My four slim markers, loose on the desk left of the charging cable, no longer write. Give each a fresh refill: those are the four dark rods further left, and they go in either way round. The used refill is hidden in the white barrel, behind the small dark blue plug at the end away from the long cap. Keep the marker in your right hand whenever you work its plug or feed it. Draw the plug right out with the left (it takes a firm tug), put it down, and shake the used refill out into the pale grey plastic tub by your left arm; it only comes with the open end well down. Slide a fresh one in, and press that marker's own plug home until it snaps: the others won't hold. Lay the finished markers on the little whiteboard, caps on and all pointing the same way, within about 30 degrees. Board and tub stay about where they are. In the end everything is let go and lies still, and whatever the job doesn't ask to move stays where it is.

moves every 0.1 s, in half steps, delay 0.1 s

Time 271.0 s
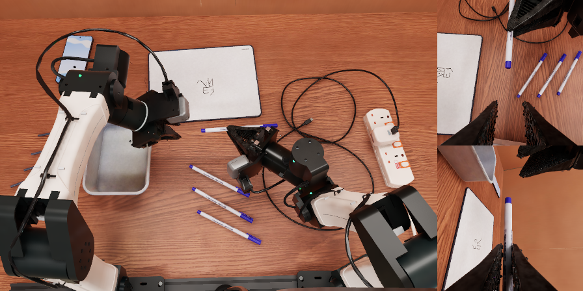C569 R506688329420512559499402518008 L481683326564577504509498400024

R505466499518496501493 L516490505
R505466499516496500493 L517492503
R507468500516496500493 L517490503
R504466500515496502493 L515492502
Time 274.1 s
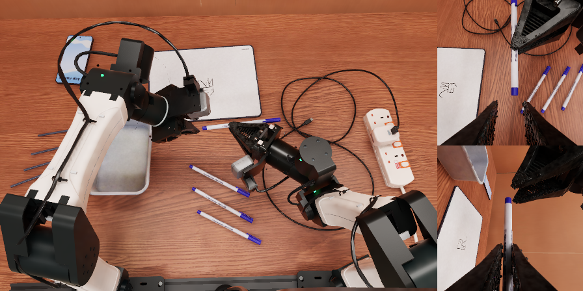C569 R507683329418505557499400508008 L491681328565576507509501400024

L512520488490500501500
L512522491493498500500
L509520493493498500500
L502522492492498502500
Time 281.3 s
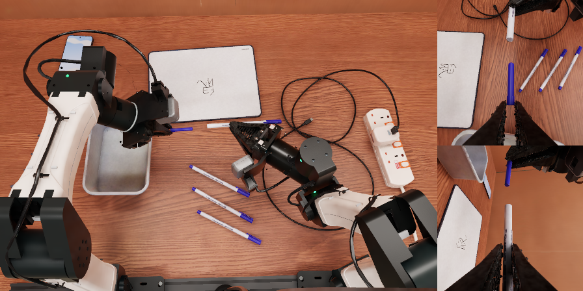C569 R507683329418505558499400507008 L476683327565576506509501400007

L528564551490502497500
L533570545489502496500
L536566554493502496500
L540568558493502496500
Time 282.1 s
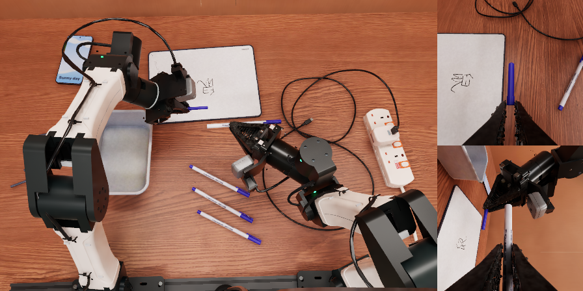C569 R507683329418505557499400507008 L484698347568573506507502400007

L539578556490504497500
L536574549491504495500
L534576541493502496500
L532574533492502498500
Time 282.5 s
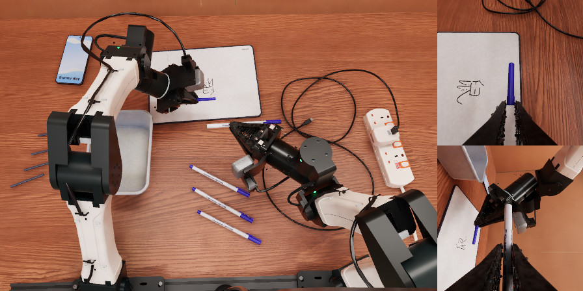C569 R507683329418505557499400507008 L488707357570572505505501400007

L526564518491502499500
L521564508491502499500
L515564502493502500500
L513564498493500500500
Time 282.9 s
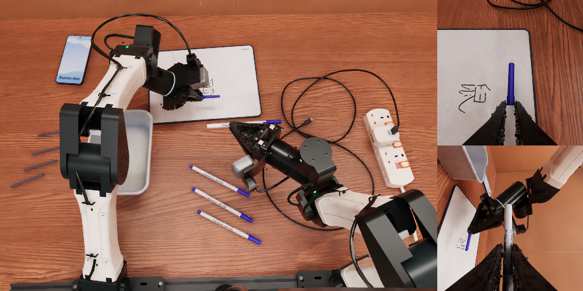C569 R507683329418505557499400507008 L491713361570571504505501400007

L513560494491500499500
L512560488488502500500
L511564481486502501500
L510568480487502502500
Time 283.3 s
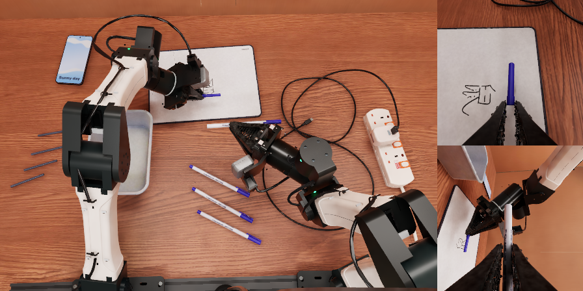C569 R507683329418505557499400507008 L491715363571570506505503400007

L510560483489502503500
L508562479487502502500
L507568476485502502500
L508568475485502502500
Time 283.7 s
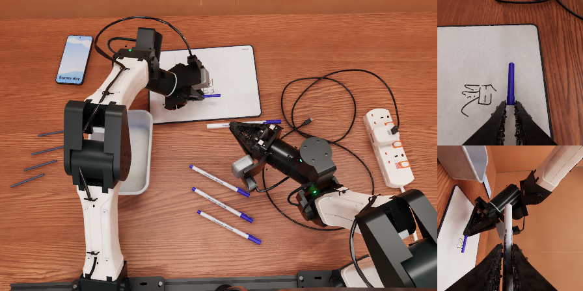C569 R507683329418505557499400508008 L491717364571570506505504400007

L508562475486502503500
L510556476487502502500
L508554475487502502500
L509554473485502502500
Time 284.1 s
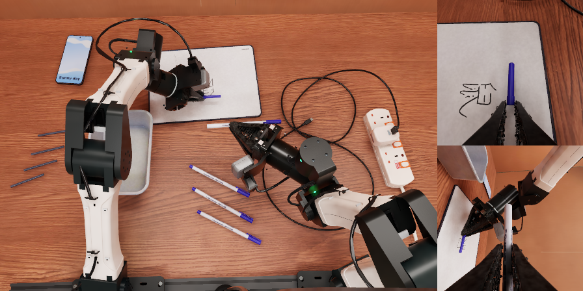C569 R507683329418505557499400508008 L491718364571570507505504400007

L507554472485502502500
L507546476487500502500
L505530484492500502500
L500510496
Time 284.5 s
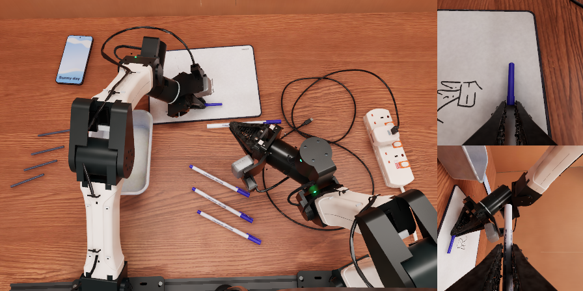C569 R507683329418505557499400508008 L492724361571570502504499400007

L499510497
L499510497
L499510497
L499510497
L499510497
L499510497
L499510497
L499510497
L499508497499500502514
L499510497499500502513
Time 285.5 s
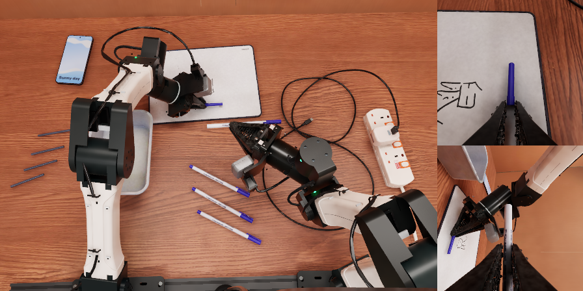C569 R507683329418505557499400508008 L493724361571570502505499400009

L497510498499500502507
L494510499
L494510499
L494508499
R485496498499500497493 L494494499
R470494499500500496493 L494480499
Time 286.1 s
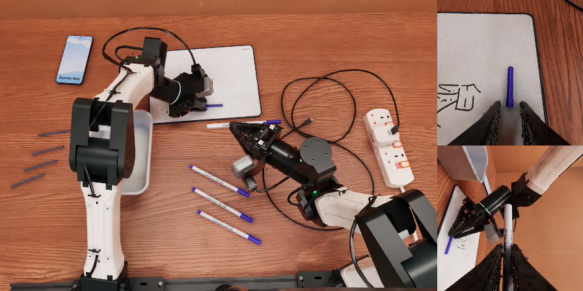C569 R507683329418505557499400508008 L493723361572570502504498400019

R444484500502500489493 L480456498500498504500
R427466505507504488493 L469432498500496504500
R423446512515506490493 L460414504506496506500
R423432517518510492493 L445398514515496506500
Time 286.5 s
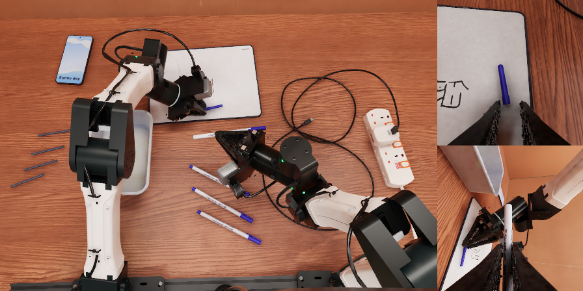C569 R498688326417517553490402515008 L492723357570571496504490401019

R423436520517510491493 L429382525522496506500
R419436519517510491493 L418368533528494503500
R447444519516510496493 L442376540532498501500
R468460518513510498493 L464392537533500499500
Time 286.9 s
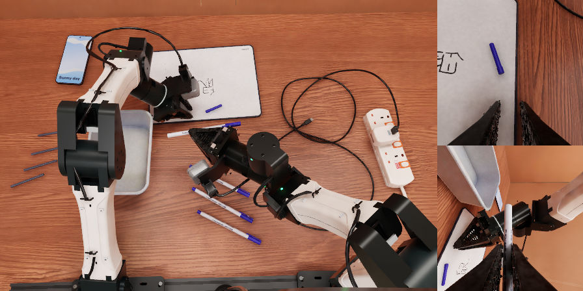C569 R485683325418520554484402511008 L482718354566575493509484402019

R459472518507510492493 L457396530531500500500
R432468513507508488493 L439390520525498501500
R411454510509506489493 L423378520527498502500
R435454512511506493493 L433384530534498502500
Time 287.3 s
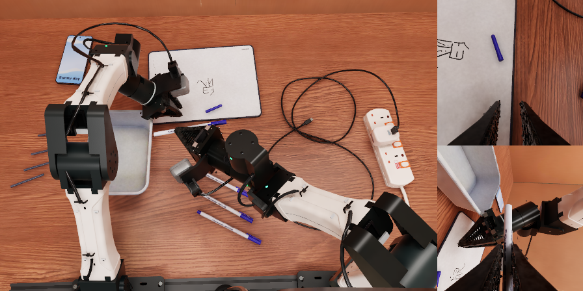C569 R477682325420525555477403511008 L476714353565576493510483402019

R438458514511508490493 L431392526533498503500
R434464514509508485493 L425398516530498504500
R415460510510506483493 L414400512527498505500
R436458511511506490493 L428404520530498504500
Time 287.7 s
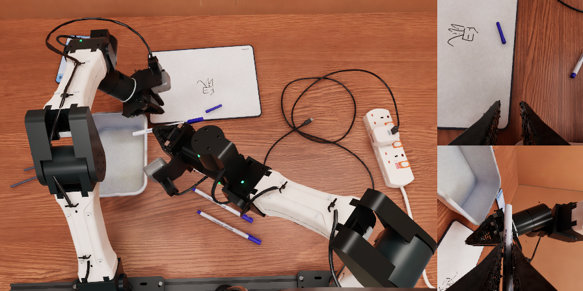C569 R466681325423533555468406511008 L465709352563578495513483402019

R453464512512508488493 L423410520532500505500
R465476512510508480493 L420414513528500507500
R461480511509506473493 L412416508527500509500
R467472508510504483493 L424422515530498508500
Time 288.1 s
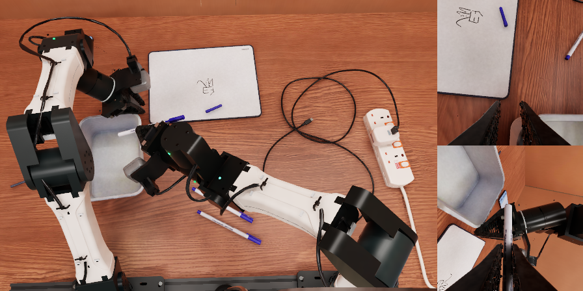C569 R459681325428542556457410511008 L454706351561579496515484402019

R473470510512504484493 L421430511528500507500
R479476508511506478493 L417430507525500508500
R474482508511504474493 L408432506526500511500
R477476507510504483493 L422440510525498508500
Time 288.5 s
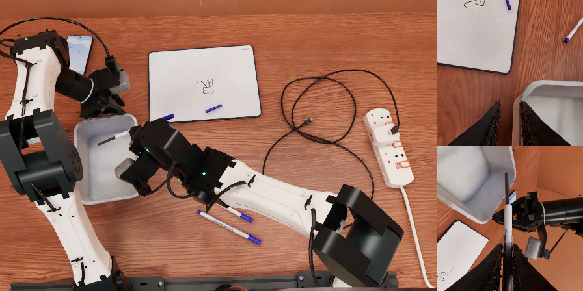C569 R456682325436551557445417511008 L442704349559581499518486403019

R480478509510504483493 L424448506523500509500
R485482510511504478493 L419452503520500510500
R483486509511504474493 L408458501519498511500
R484482507511502481493 L424468503516498507500
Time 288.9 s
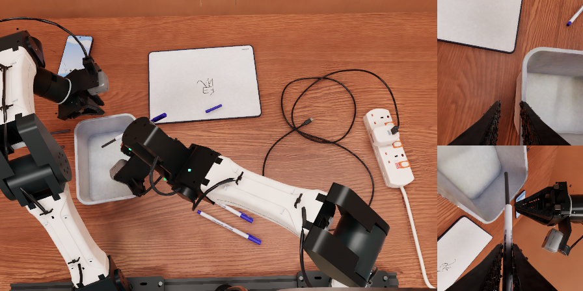C569 R454684325444559558434426512008 L431701348555583503520490403019

R484480507511502481493 L423478501514498508500
R489482507509502477493 L418482500514500508500
R487486506509502473493 L410484498514498511500
R487482506510502483493 L424480499515498509500
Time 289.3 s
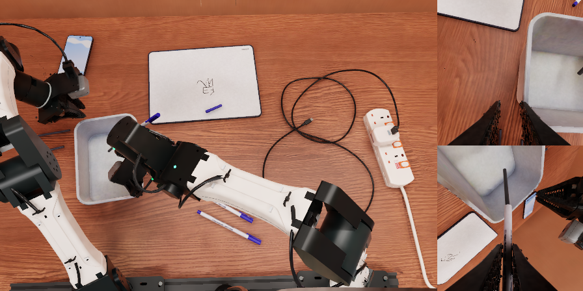C569 R454686325453567558424436512008 L420703346553585504523490403019

R489484507510502483493 L425486497514498511500
R491486507509502477493 L421492500514500511500
R490488506508502475493 L413500497513498510500
R487484506510502483493 L427494498513498510500
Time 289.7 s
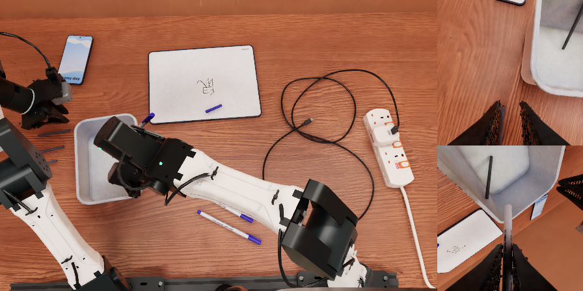C569 R454688325463572558416447512008 L409707345549587505525492404019

R490484506511502486493 L428498497513498510500
R494484506509502485493 L430498500514498511500
R494484506509500485493 L428504504514498511500
R490484506509500489493 L433500502513498510500
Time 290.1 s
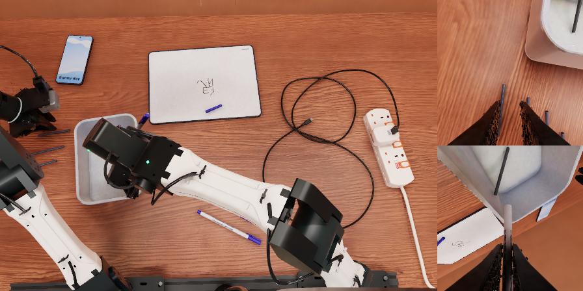C569 R454689325471575559411456513008 L400712342548588505527491404019

R490482506510500492493 L439494505514498511500
R491482504508500495493 L447486508514500511500
R492482502508500495493 L450482510514500511500
R492482502508498495493 L455482508515500509500
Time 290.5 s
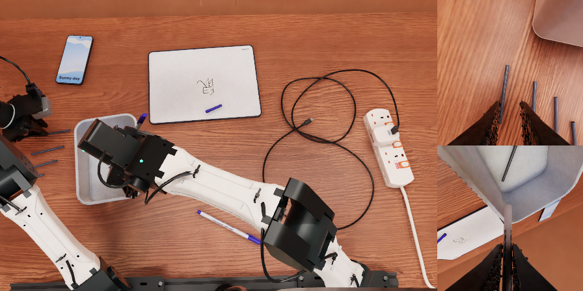C569 R454690326475576560409460513008 L393717341545589506529491405019

R492482502507498497493 L458480508514500508500
R490482501507498497493 L461478507514500508500
R492482502507498497493 L462478510514500508500
R490480501505500499493 L463478508514498508500
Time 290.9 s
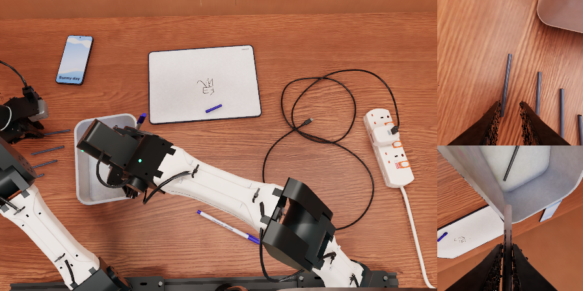C569 R454689326476576560409461513008 L390719341544590506529492405019

R493484500 L462478510514498508500
R496490502 L466474510514498508500
L471472510515500506500
L474468512515500506500
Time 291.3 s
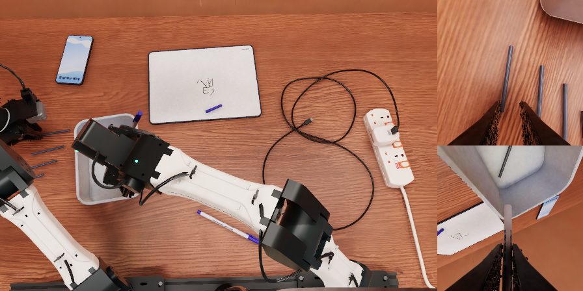C569 R453687326476575562409461512008 L388721340543590506530492405019

L475468511515500506500
L474468512515500506500
L475468511513500505500
L479470511513500505500
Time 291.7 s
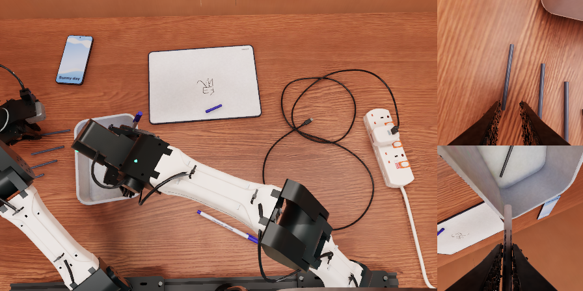C569 R453687326476575562408462512008 L387720340542590507530494405019

L491478507508500502500
L500484504
L501484505
L501484505
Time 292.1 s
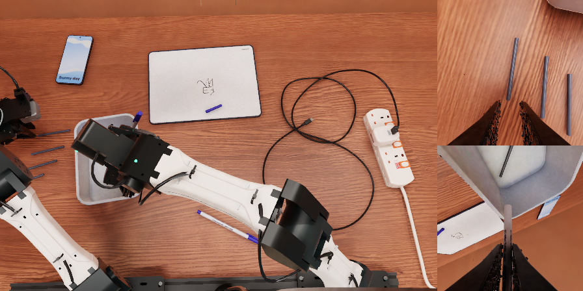C569 R453687326476575562408462512008 L385719341541591509529496404019

L501484505
L500486504
L500486504
L499488502
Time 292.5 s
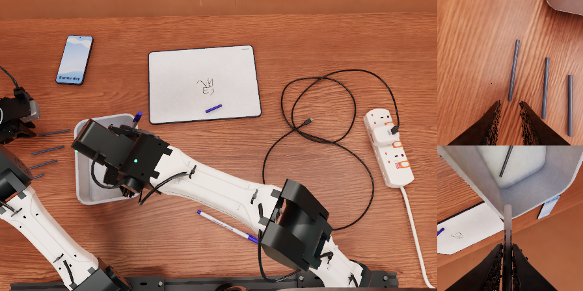C569 R453687326476575562408462512008 L385718341541590510530497404019

L499490502
L500492500
L500494500
L500496500
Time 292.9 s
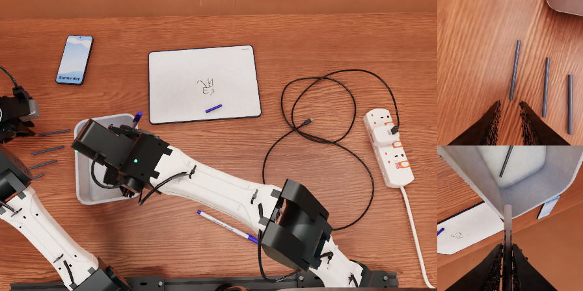C569 R453687326476575562408462512008 L385717342541591511530498404019

hold
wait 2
L509508501
L515514502
L523524500498502499500
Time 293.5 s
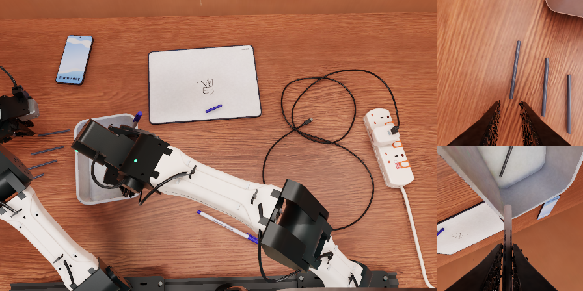C569 R453687326476575562408462512008 L385717342540591512530499404019

L530534497
L534538497494504494500
L531532495494502494500
L523530497496502495500
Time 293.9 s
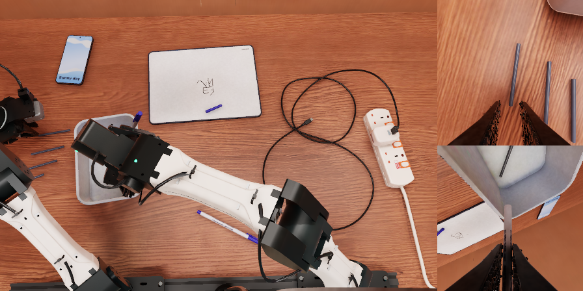C569 R453687326476575562408462512008 L387719342540591512528500404019

L519530495
L518530497
L519526495
L518526497
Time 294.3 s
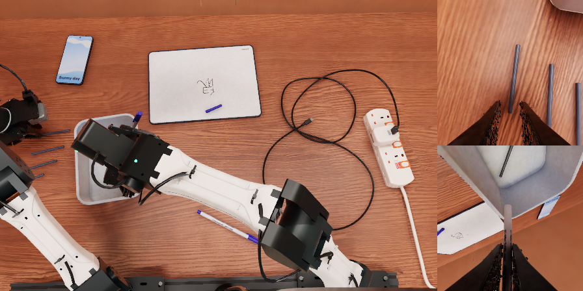C569 R453687326476575562408462512008 L388722342540591512528500404019

L516530496
L515526495
L516522493495500497500
L515520495495500497500
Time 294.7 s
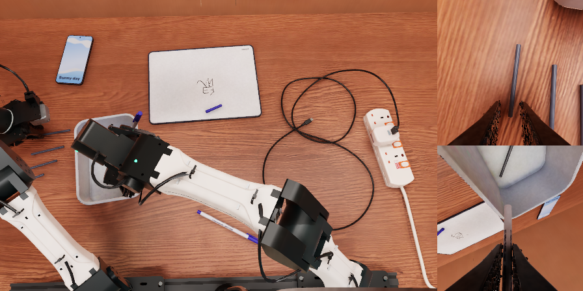C569 R453687326476575562408462512008 L388723342540591512528500404019

L515518495495500497500
L515518495
L514518497
L512514495
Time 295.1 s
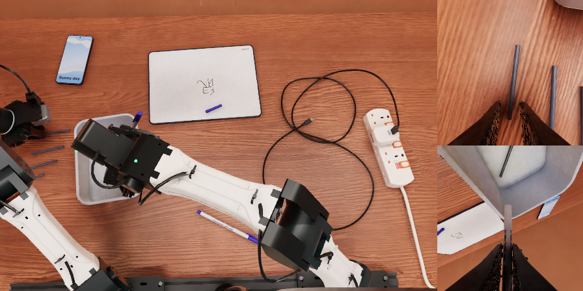C569 R453687326476575562408462512008 L389724342541591511528499404019

L507510497
L502508497
L501504498
L501504498
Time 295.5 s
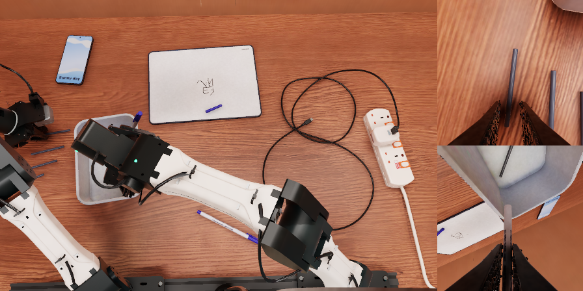C569 R453687326476575562408462512008 L390725342541591510528498404019

L499504497
L501504498
L501504498
L501504498
L501504498
L499504497
L501504498
L501504498
L499504497
L501504498
L501504498
L501504498
L501504498
L501504498
L501504498
L501504498498500499481
L501504498498500499481
L499504497
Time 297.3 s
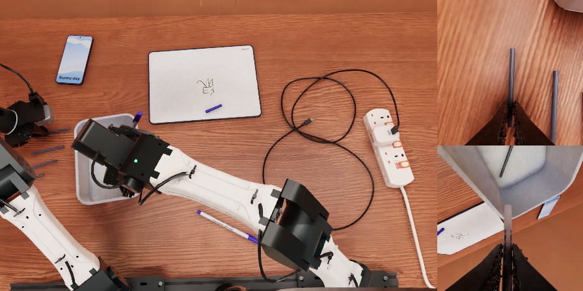C569 R453687326476575562408462512008 L390725342541590511528499404004

L499504497
L499504497
R500492500501498505493 L499490497
R498482499501498510493 L499476497
R513476498500498519493 L502450504
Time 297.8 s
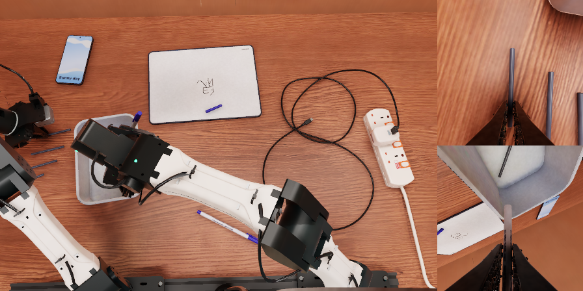C569 R452687326475575562409460511008 L391725341542590509528496404004

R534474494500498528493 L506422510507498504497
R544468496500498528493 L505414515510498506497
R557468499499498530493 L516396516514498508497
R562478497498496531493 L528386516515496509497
